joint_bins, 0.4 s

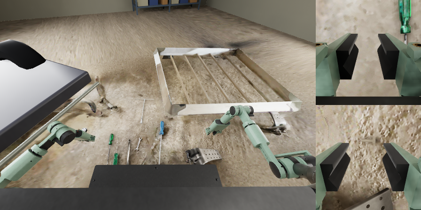R joints 118 -76 -84 -60 22 82 2, 600 -421 84, 13 4 -99, 1 -100 -3, 38. L joints 82 81 -74 -97 -11 81 -33, 517 447 145, 30 -1 -95, 0 -100 0, 22. Torso joints 86. Base. Camera 105 -1 957, 67 -1 -74, -1 -100 1

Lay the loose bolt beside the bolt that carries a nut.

139 126 123 142 119 130 130 143 128 128 128 128 128 128 128 81 128 128 128 129
